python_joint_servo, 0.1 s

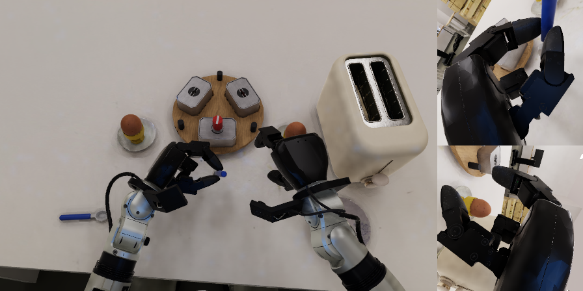R joints -9 -44 30 -25 -40 22 4, 319 -82 101, 40 32 -86, 74 44 51, 48, tips 3 56 133, 0 114 129, -40 44 61. L joints 0 11 -13 -7 12 0 -13, 289 11 91, -5 -94 -33, -92 17 -36, 8, tips -1 -80 128, -1 -93 130, -41 -42 56. Camera 50 -8 677, 45 3 -89, 6 -100 0
right.servo_j([-0.162, -0.765, 0.524, -0.431, -0.700, 0.377, 0.062])
right.gripper.move(0.048)
right.move_thumb(0.003, 0.056, 0.133)
right.move_index(0.000, 0.114, 0.129)
right.move_middle(-0.040, 0.044, 0.061)
left.servo_j([0.003, 0.193, -0.225, -0.129, 0.204, -0.005, -0.228])
left.gripper.move(0.008)
left.move_thumb(-0.001, -0.080, 0.128)
left.move_index(-0.001, -0.093, 0.130)
left.move_middle(-0.041, -0.042, 0.056)

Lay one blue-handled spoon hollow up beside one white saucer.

right.servo_j([-0.086, -0.730, 0.437, -0.427, -0.532, 0.297, -0.003])
right.gripper.move(0.040)
right.move_thumb(0.003, 0.057, 0.133)
right.move_index(0.000, 0.113, 0.129)
left.servo_j([0.011, 0.174, -0.248, -0.135, 0.205, -0.008, -0.222])
left.gripper.move(0.000)
